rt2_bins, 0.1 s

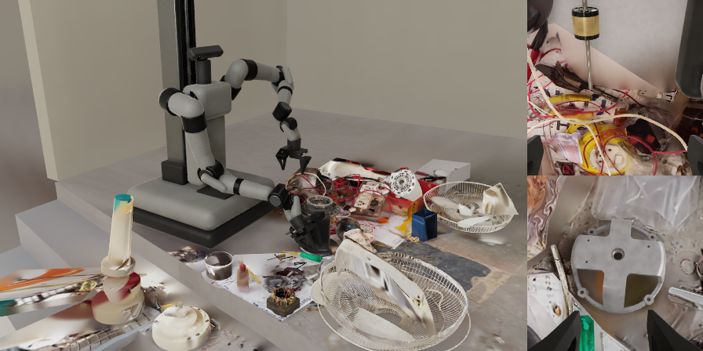R 542 -33 83, 69 4 -72, 2 -100 -4, 41. L 298 185 274, -2 -1 -100, -100 -4 2, 89. Camera 1288 -1432 938, -54 77 -34, 82 58 0

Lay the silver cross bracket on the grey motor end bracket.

0 129 129 125 128 128 127 135 128 128 128 128 128 128 2
